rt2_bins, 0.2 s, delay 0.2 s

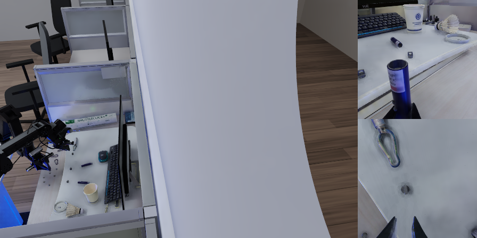R 426 85 117, 28 25 -93, 90 -40 16, 16. L 329 -16 81, 71 -70 -8, -70 -72 1, 12. Camera 874 -1278 1305, 13 79 -60, 99 -16 0

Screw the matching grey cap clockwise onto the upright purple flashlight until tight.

0 130 130 124 127 126 132 211 128 128 128 128 128 128 255
